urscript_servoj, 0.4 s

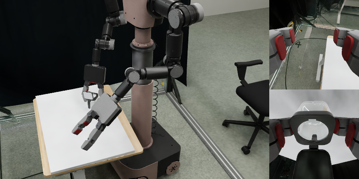R joints -99 104 -142 67 -23 -54 18, 334 -119 54, 25 22 -94, -64 76 0, 58. L joints -87 -92 110 -93 23 46 -29, 612 408 264, 75 0 -66, -1 -100 -1, 106. Torso joints 235. Base. Camera 911 1478 1306, -41 -72 -56, -87 50 0
servoj([-1.7327, 1.8161, -2.4726, 1.1610, -0.4084, -0.9397, 0.3116]) # right
rq_move(116) # right
servoj([-1.5205, -1.5974, 1.9174, -1.6222, 0.3961, 0.7969, -0.5037]) # left
rq_move(0) # left
set_torso([0.235])
set_base([0.000, 0.000, 0.0000])

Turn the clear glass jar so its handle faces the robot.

servoj([-1.7504, 1.8045, -2.4913, 1.2690, -0.3964, -1.0271, 0.2883]) # right
rq_move(250) # right
